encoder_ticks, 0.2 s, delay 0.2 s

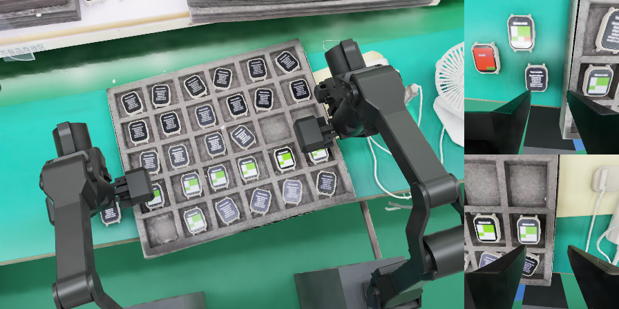R joints 6 101 81 -70 -1 0, 317 -195 103, 0 1 -100, 10 -99 -1, 45. L joints 7 91 64 -63 0 1, 267 264 78, 0 -1 -100, 11 -99 1, 43. Camera 80 58 1012, 25 -4 -97, -17 -98 0
2115,3193,2965,1252,2040,2050,45,2131,3086,2777,1331,2052,2061,43

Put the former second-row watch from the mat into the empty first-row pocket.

2115,3193,2965,1252,2040,2050,46,2148,3099,2739,1383,2049,2077,45
